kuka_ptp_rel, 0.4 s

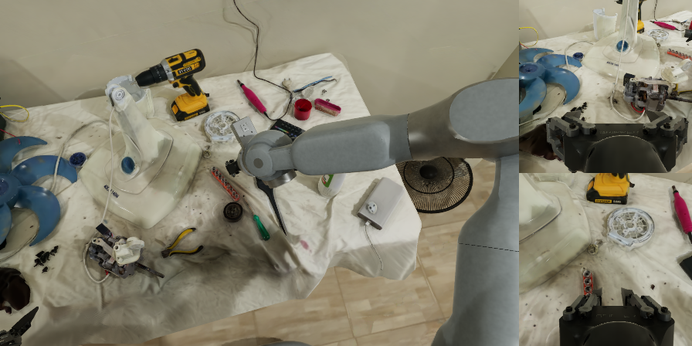R joints -133 -72 81 98 149 -14 38, 582 3 71, 51 19 -84, 34 -94 0, 30. L joints 143 -52 -113 -120 -52 34 51, 299 475 165, 75 -28 -60, -36 -93 -1, 102. Camera 95 33 846, 50 -10 -86, -19 -98 0

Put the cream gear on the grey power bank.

R: PTP_REL {A1 -4.19, A2 -3.40, A3 3.21, A4 -7.71, A5 -2.02, A6 -3.45, A7 -0.50}
R: GRIP(29.9)
